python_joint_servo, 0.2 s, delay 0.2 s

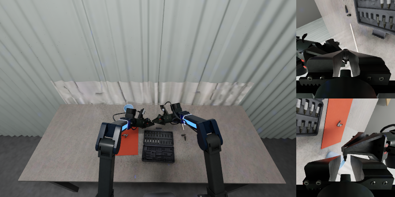R joints 14 132 91 -14 -53 19, 469 6 185, 13 87 -48, -28 49 82, 21. L joints -11 127 80 -4 54 -19, 451 18 178, 17 -87 -47, 29 50 -81, 11. Camera -56 67 1016, 67 -2 -74, -3 -100 0
right.servo_j([0.250, 2.306, 1.596, -0.236, -0.933, 0.335])
right.gripper.move(0.021)
left.servo_j([-0.189, 2.209, 1.395, -0.078, 0.944, -0.333])
left.gripper.move(0.011)

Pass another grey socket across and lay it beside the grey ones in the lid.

right.servo_j([0.247, 2.309, 1.604, -0.235, -0.931, 0.337])
right.gripper.move(0.000)
left.servo_j([-0.188, 2.206, 1.394, -0.076, 0.944, -0.331])
left.gripper.move(0.000)
